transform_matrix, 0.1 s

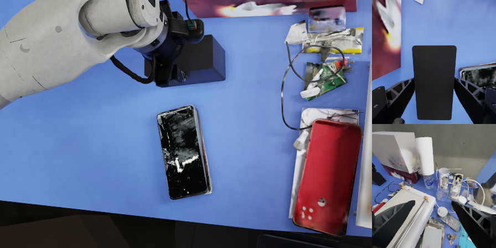R 348 -395 203, 73 34 -59, 41 -91 -2, 82. L 415 147 72, 0 0 -100, -99 -12 0, 64. Camera 158 -190 856, 16 37 -92, 11 -93 -35
right matrix: 0.544 0.407 0.734 0.348 0.220 -0.913 0.343 -0.395 0.810 -0.025 -0.587 0.203; gripper: 0.082
left matrix: 0.124 -0.992 -0.005 0.415 -0.992 -0.124 0.001 0.147 -0.002 0.004 -1.000 0.072; gripper: 0.064

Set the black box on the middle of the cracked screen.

left matrix: 0.007 -1.000 0.003 0.403 -1.000 -0.007 0.002 0.147 -0.002 -0.003 -1.000 0.105; gripper: 0.052
